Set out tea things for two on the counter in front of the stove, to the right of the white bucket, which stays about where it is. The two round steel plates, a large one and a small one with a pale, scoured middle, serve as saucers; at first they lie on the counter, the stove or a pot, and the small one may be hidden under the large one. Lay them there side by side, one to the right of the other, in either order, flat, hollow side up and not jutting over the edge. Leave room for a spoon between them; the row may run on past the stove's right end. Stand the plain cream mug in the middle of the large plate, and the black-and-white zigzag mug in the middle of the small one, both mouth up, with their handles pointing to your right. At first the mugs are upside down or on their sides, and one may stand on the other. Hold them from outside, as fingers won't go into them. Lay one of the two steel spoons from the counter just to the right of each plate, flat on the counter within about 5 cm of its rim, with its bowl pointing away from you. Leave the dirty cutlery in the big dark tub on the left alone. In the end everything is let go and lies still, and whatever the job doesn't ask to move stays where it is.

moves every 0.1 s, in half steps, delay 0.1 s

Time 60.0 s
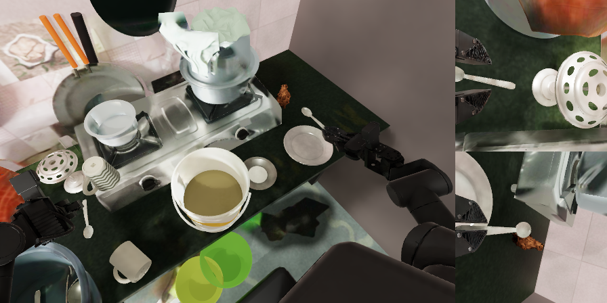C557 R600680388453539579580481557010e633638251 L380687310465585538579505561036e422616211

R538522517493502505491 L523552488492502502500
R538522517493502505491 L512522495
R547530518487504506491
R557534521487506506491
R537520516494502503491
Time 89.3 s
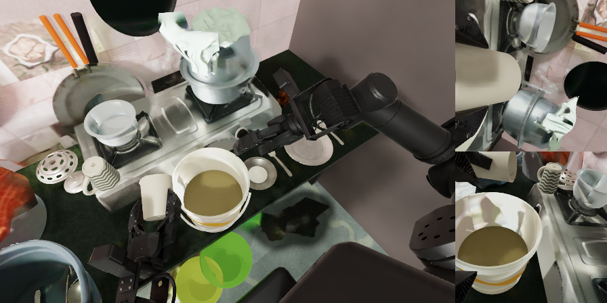C557 R509633330428569494562568538108e625614308 L461637310497513599593463507076e449643164

R444456482483496513500 L544462539514520492490
R445454483481498512500 L549466539513522494490
R448450482482498511500 L553472540513522494490
R450452483485498510500 L550474538513520494490e520526546
R468470491492498507500 L530482524509512496490e518520529
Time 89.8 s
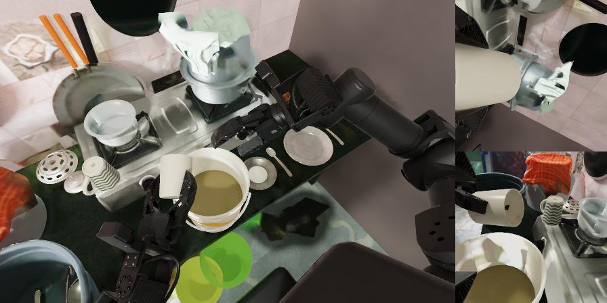C557 R496622325422559481554580528108e616616312 L474631320517502599589457486076e449647174

R489490499 L523488520509508496490
L528492520509510496490
L532492521507510495490
L522492517506508497490
L518490513505506498490
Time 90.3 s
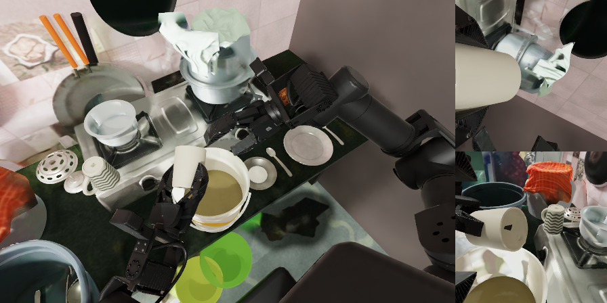C557 R494620325421558480553581527108e613617314 L480630324524496597586455476076e453650180

L514492512505504498490
L513490510505504498490
L511492509504504498490
L509492508
L510492506504504498490
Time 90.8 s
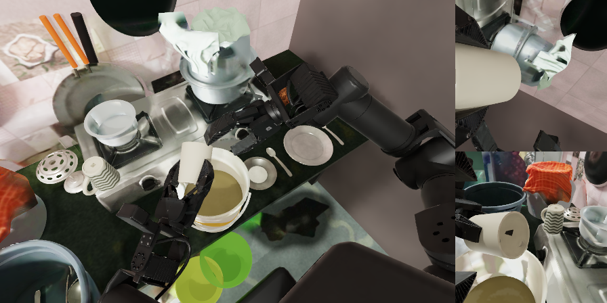C557 R494620325421558480553581527108e613617314 L483630327527494596585455473076e454651182

L510492506505504498490
Re494508499 L504492505
Re494508499 L502492501
L500492500
L500492500
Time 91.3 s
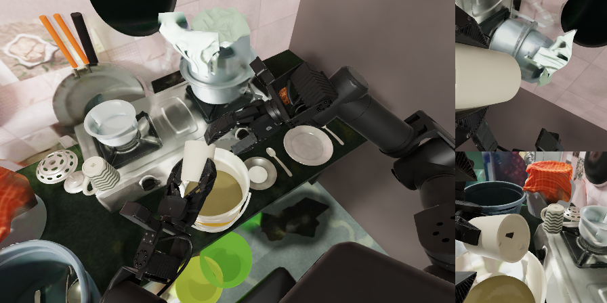C557 R494620325421559480553580527108e613618314 L485630328529492595584454471076e454652183

L500492500
L500492500
L500492500
L500492500
L500494500
L500496500
hold
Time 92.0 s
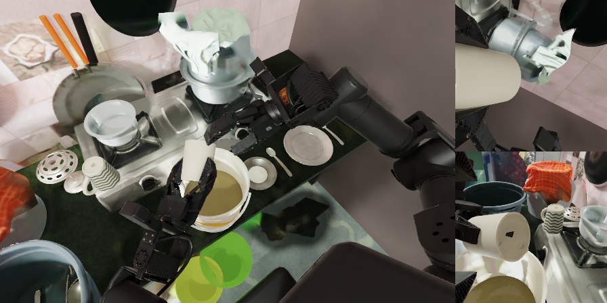C557 R494621325421558480553580527108e612619313 L485629328529492595584455470076e454652184

hold
R479522500
R463540500
R466536495
R472524496
R472520496
R474518492
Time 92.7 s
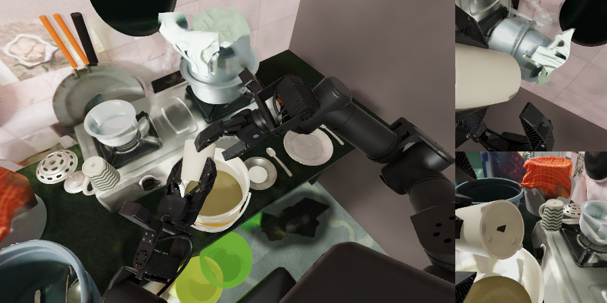C557 R487629325421559480553580527108e607623313 L485629328529491595584455470076e455652184

R482510495
R485508498
R485508498
R486506497
R488504498
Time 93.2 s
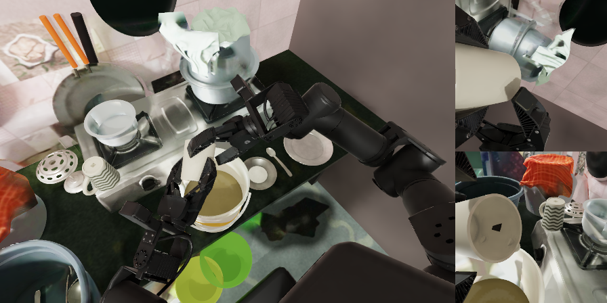C557 R483632324421559480553580527108e604625313 L485629328529491595584455470076e455652184

R488504498
R488506498e487514495
R488504498e487514495
R494502499499502502460
R498502499500502500460
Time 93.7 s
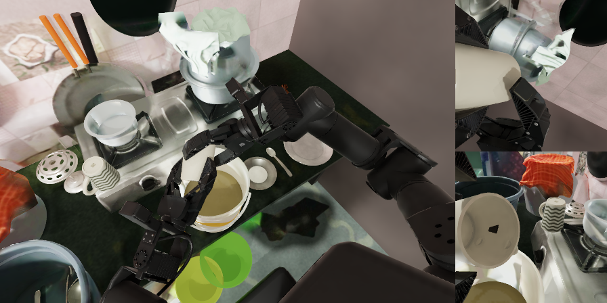C557 R481633323421558480553581527104e601627312 L485629328529491595584455470076e455652184

R501500498500500500460
R501500498502500501460
R500500500500500500460
R501500498500500500460
R501500498500498500460
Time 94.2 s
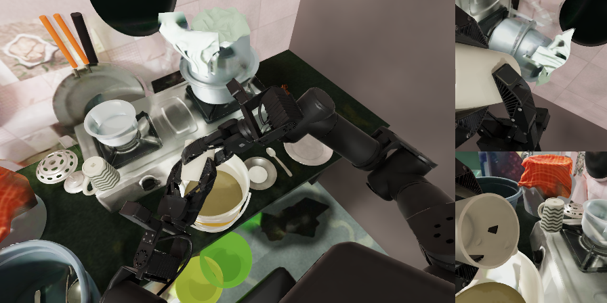C557 R481633323421558481553581526076e601628312 L485629328529492595584455470076e455652184

hold
hold
hold
hold
L498498499500500500533
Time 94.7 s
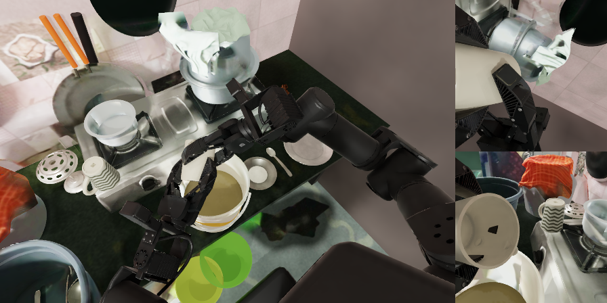C557 R481633323421558480552581527076e601628312 L485629328529491595584455470076e454652184

L498500499500500500533
L500502500499500502530
R500498504 L502514501496502502515
R498498503 L502514501
R499496502 L502516501
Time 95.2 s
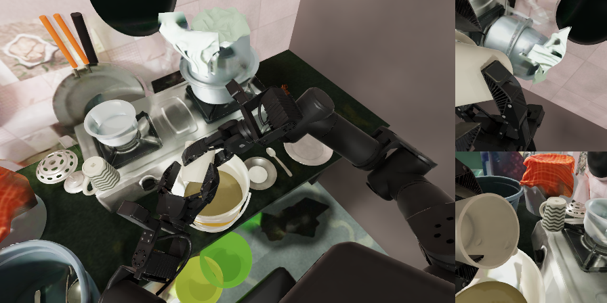C557 R481634323421558480553581527076e601627312 L485626328529490595584455469109e454651183

R500494500 L500518500
R498496499 L500518500
R498496499 L502518501
R498494499 L502518501
R508492523500502500490 L493520471
R515490546 L484524443
R518490554 L482526442
R532488548507510495490 L464530461490498506500
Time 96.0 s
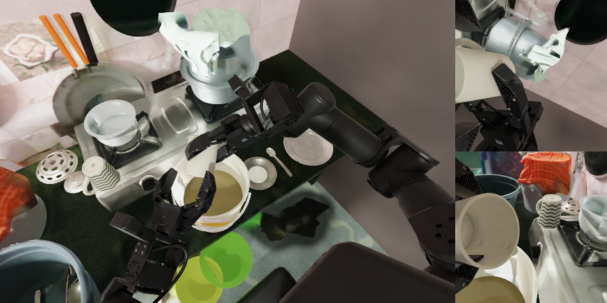C557 R483633330422559481554580527076e603625313 L482627320529490595584455469109e451649177

R549488544512516491490 L443532475486498513500
R553490540512516491490 L434532483485498514500
R553500532511514488490 L433530492485498514500
R556504532511516488490 L429530499484498516500e467474497
R557502533511518488490 L423530502485498519500e467474502
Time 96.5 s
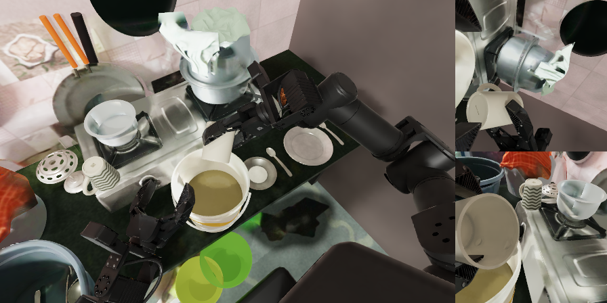C557 R496632339426567497564572526076e612620313 L467631316529502596588461474109e443642171

R538502522507510492490 L449522501490498513500
R538506519508510491490 L449522501489498512500
R549510528510514490490 L440530500485500514500
R559512534512518486490 L418528502483496518500
R538508519507512492490 L446522502489498512500
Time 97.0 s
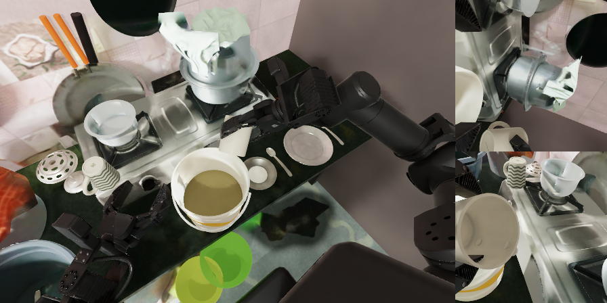C557 R508635347434574512574563523076e621616309 L452635317527514595593469479109e436636172

R538512519507510492490 L446522502489498512500
R549518528510514490490 L436530500485498514500
R561520535512518486490 L421528501483496518500
R538514517507510492490 L447520500489498512500
R538518519507510492490 L447522500489498512500
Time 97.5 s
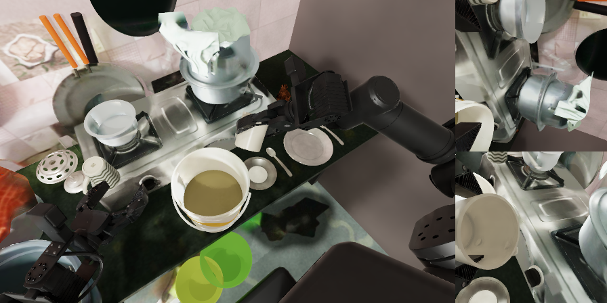C557 R519638353442578525582555519076e629612305 L439637317523524594596477482109e430630174

R549522528510514490490 L435532497485498514500e485484514
R560528532512518486490 L418530499484496516500e480480519
R538518517507510492490 L445520499490496510500
R537520516507510492490 L445520499489498512500
R547526527510514490490 L435530497483498513500
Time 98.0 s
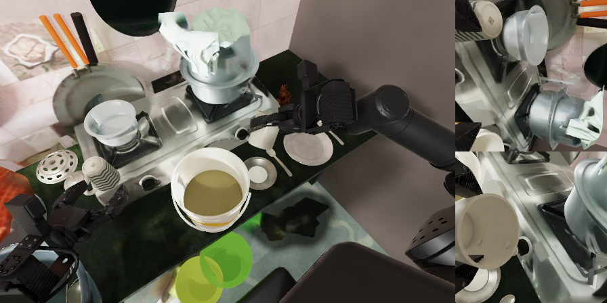C557 R529643358451580536587547515076e633612301 L427640318520533592598485484109e426626177

R557534530511518488490 L416528498482496515500
R535522515507510492490 L446520497490498510500
R535522515507510492490e513496485 L446522497489496512500
R547528527510514490490e515498481 L433530496485496514500
R559538529510518487490 L417528496482496515500
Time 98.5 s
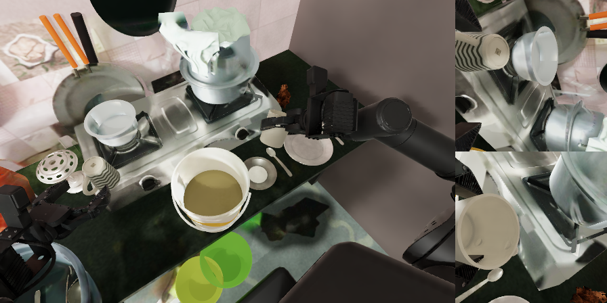C557 R541650365464580548592538508076e636614296 L413643318515544589599494486109e423622181

R535524515504510493490 L445522496488498509500
R533524514507510492490 L475514495494498503500
R546530528510516490490 L492514493
R556542527511518488490 L491514492
R556544527511518488490 L491514492
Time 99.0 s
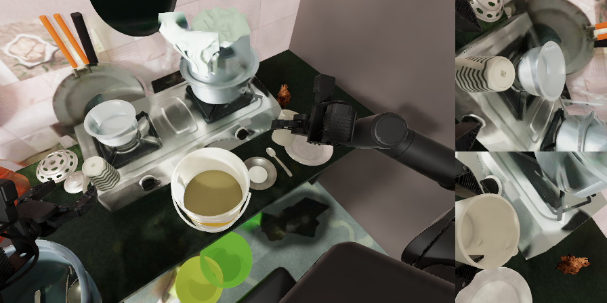C557 R554658372480577560596527498076e638616292 L405645319512548587599499487109e421619185

R555546524510518487490e505504487 L491514492
R551544524510518487490e504502493 L492516493
R552542525511518485490 L492516493
R552544525512520486490 L494512494
R546540524511518488490 L494510494
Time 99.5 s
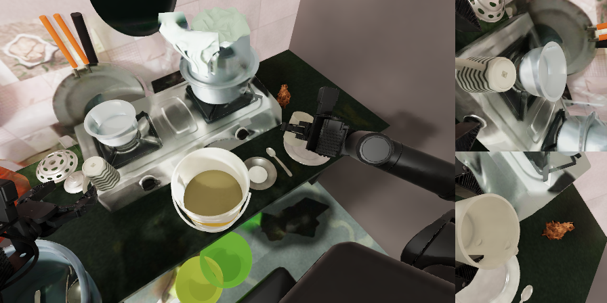C557 R568668380500571570597516484076e638620289 L405645319512549586599499487109e421619184

R544540523511518488490 L494510494
R549538528512520486490 L495508497
R540536523510518490490 L495508497
R536532522510516490490 L498508496
R536528522511516488490 L499506497
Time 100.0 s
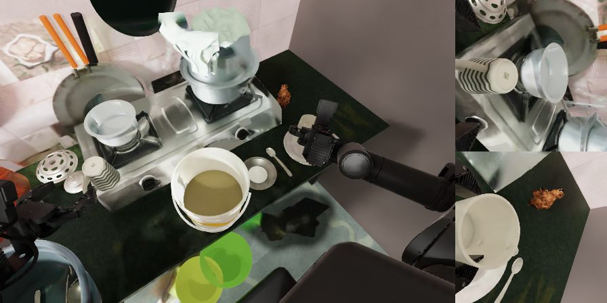C557 R579678385519563576595507470076e634626287 L404646318512549586599499487109e421619184

R533526519510516490490 L498506496
R520516514507512495490 L498506496
R516512512507510495490 L498506496
R515508513507510495490 L499506497
R515512511506508494490 L499506497
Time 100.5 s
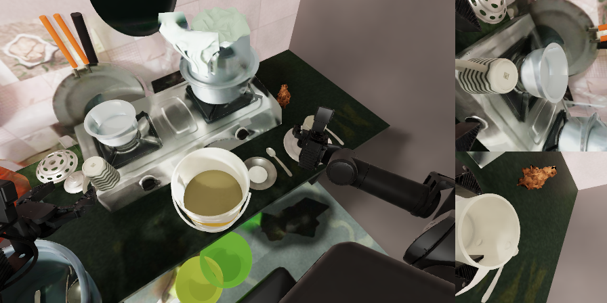C557 R585683389531556577592503461076e629632286 L404646318512550586599499487109e421619184

R511506509505506496490e482524492 L498504499
R509504508504506498490e483522490 L498504499
R509504508505506498490 L498504499
R510502510505506498490 L498504499
R508504507504506498490 L498504499
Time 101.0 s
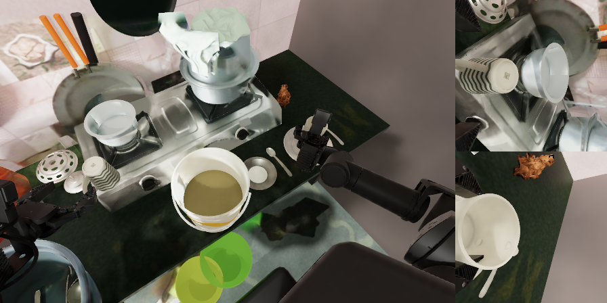C557 R588686390536552577590501457076e626636285 L404646318511550586599499487109e421619184

R508502507504506498490
R504500505
R501496503
R499494502
R499494502
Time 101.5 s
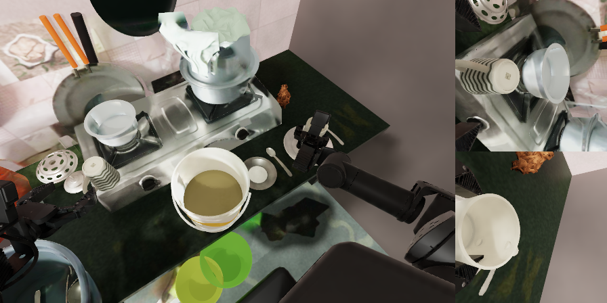C557 R589686391539551577589500455076e624638285 L404647318511550586599499488109e421619185

R498494503
R498494503
R499496502
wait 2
R500518500 L502514524
R500540500502498501490 L505528549
R499548497 L513534562
R502540497 L511530561
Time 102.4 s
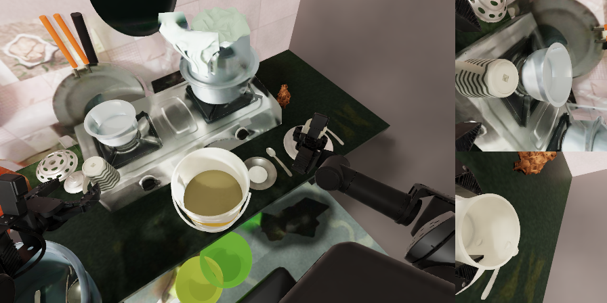C557 R589692391538550578590501455076e622640284 L404651325511550586599499488109e422622191

R500528500 L509526553
R499520502e484516488 L508524546
R499508502e488514489 L507520541
L510520540
R503500499500500500533 L507510525500500500460
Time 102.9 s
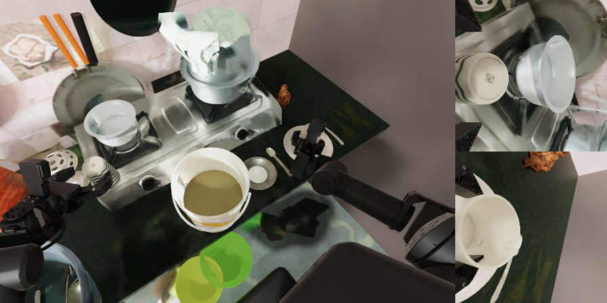C557 R589696391538550577589501455076e620642282 L406658337511550586599499488109e424625201

R502500501500500500533 L504502509500500500460
R500502500500500500530 L499496502502500501460
R501504498498500499516 L499498502502500501460
R501504498 L500500500500500500460
L500500500500500500460
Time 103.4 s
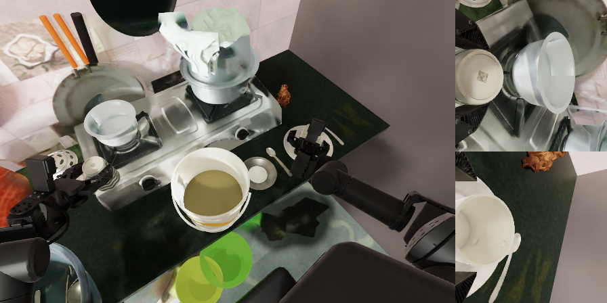C557 R589696391538550578589501455108e620642282 L406658338511550586599499488070e425625204

L500500500500500500460
L500500500500500500460
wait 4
R488484477
R479472456
R472472452
